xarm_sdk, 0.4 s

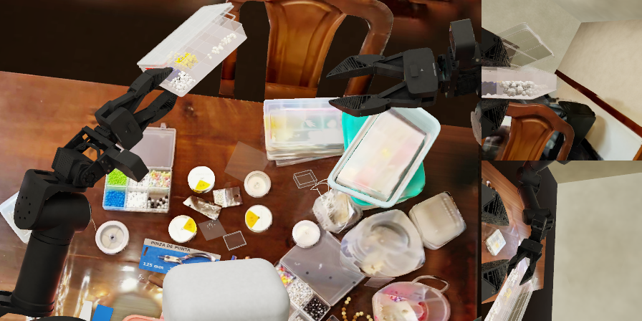R 495 -134 559, -17 97 -18, 99 17 -1, 42. L 566 164 391, 81 -59 -5, -30 -35 -89, 34. Camera -29 -44 1565, 35 4 -93, 12 -99 0
right.set_servo_cartesian([495.4, -133.9, 559.1, -175.9, -79.3, 95.6])
right.set_gripper_position(383)
left.set_servo_cartesian([566.1, 164.3, 390.7, -93.0, -27.2, -124.5])
left.set_gripper_position(308)

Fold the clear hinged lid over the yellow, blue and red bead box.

right.set_servo_cartesian([495.2, -133.7, 559.1, -175.7, -79.3, 95.4])
right.set_gripper_position(387)
left.set_servo_cartesian([614.3, 327.8, 190.9, -103.8, -23.5, -84.3])
left.set_gripper_position(0)
